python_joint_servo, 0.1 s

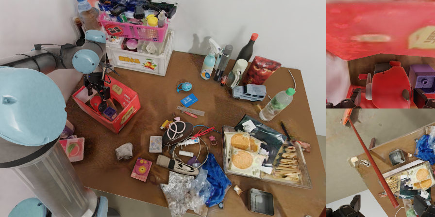R joints 44 -126 110 -94 -71 -41, 372 -372 434, 47 -1 -88, 3 100 1, 87. L joints -53 -111 -102 -76 103 -145, 437 548 92, -38 0 -92, 1 -100 0, 87. Camera 231 5 809, 42 30 -86, 58 -81 0
right.servo_j([0.765, -2.201, 1.917, -1.640, -1.234, -0.709])
right.gripper.move(0.087)
left.servo_j([-0.919, -1.929, -1.773, -1.327, 1.801, -2.538])
left.gripper.move(0.087)

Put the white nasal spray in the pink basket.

right.gripper.move(0.088)
left.servo_j([-0.928, -1.914, -1.722, -1.392, 1.797, -2.547])
left.gripper.move(0.088)
